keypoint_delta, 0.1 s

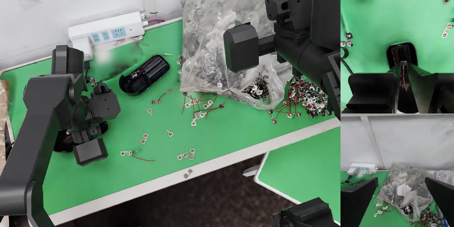R 151 471 277, -25 62 75, 95 0 31, 86. L -187 730 156, -1 100 0, 34 0 -94, 10. Camera 767, 0 97 25, 100 0 0

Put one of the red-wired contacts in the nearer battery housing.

R500500500 L500495501503500489495500510
